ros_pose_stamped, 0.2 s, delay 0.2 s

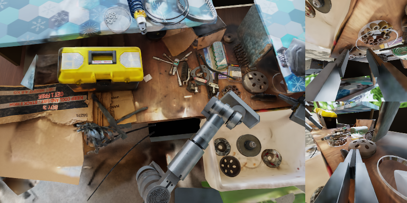R 746 -163 66, 58 78 -26, 80 -60 1, 0. L 702 29 89, 45 -48 -75, 73 69 0, 32. Camera 445 404 851, 31 3 -95, 4 -100 -2
right_pose: {position: {x: 0.7456, y: -0.1631, z: 0.0658}, orientation: {x: -0.707, y: -0.358, z: -0.546, w: 0.272}}
right_gripper: {position: 0.0000}
left_pose: {position: {x: 0.7018, y: 0.0290, z: 0.0887}, orientation: {x: 0.371, y: 0.860, z: -0.139, w: 0.322}}
left_gripper: {position: 0.0316}

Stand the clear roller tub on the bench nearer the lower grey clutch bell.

right_pose: {position: {x: 0.7457, y: -0.1630, z: 0.0659}, orientation: {x: -0.707, y: -0.359, z: -0.546, w: 0.272}}
left_pose: {position: {x: 0.6783, y: 0.0635, z: 0.1187}, orientation: {x: 0.371, y: 0.858, z: -0.137, w: 0.326}}
left_gripper: {position: 0.0380}
